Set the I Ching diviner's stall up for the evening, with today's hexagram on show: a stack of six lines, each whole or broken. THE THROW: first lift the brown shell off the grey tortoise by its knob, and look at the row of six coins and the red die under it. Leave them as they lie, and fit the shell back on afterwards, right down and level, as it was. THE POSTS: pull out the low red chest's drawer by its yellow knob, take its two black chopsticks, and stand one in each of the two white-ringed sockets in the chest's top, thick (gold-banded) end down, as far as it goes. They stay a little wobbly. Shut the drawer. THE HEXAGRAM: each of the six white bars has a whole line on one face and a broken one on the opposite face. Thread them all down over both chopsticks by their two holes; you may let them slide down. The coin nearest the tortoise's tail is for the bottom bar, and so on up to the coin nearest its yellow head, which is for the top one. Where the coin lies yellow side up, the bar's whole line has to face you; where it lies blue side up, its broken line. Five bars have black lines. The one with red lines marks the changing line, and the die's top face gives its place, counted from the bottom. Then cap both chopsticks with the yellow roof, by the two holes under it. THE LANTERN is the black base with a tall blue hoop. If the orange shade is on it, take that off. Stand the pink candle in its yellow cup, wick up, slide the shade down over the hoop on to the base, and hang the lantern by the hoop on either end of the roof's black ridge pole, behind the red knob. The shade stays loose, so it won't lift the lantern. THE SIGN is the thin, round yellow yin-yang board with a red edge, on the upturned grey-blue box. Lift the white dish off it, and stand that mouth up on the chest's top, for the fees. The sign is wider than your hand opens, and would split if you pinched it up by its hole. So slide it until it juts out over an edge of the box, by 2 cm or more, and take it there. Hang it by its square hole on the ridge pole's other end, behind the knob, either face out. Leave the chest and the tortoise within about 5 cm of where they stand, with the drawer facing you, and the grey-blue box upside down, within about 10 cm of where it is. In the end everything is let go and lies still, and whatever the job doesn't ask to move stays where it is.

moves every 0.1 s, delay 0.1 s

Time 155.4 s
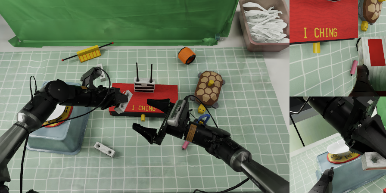C563 R493651313408508539540526588098 L479660328570566527570428497026

L508477484502499492490
L507478487502499492490
L506479489503499493490
L505480492503499494490
L504481493503499495490
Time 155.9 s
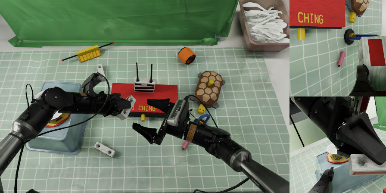C563 R493651313408508539540526588098 L482657322574562525565424498026

L503482494503499495490
L503482494503499495490
L503482494503499495490
L503483496503498495490
L501484499503498496490
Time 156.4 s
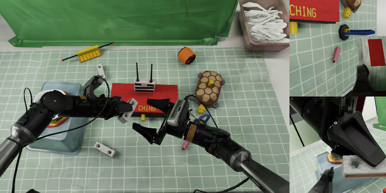C563 R493651313408508539540526588098 L484655319576560524563422497026

L500485501503498497490
L500485502503498497490
L500485502504498497490
L499485502504498497490
L500487503503498497490
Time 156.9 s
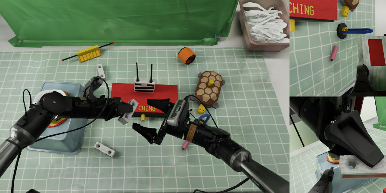C563 R493651313408508539540526588098 L484654318577559524562421497026

L500491503502498498490
L499494504
L499496503
L499498503
L499499502
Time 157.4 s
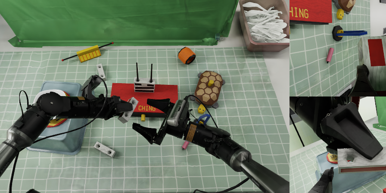C563 R493651313408508539540526588098 L484652319577558526560420496026

hold
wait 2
R492501503501498501500
R485502505502497502500
R483501505503497503500
R484498503503498504500
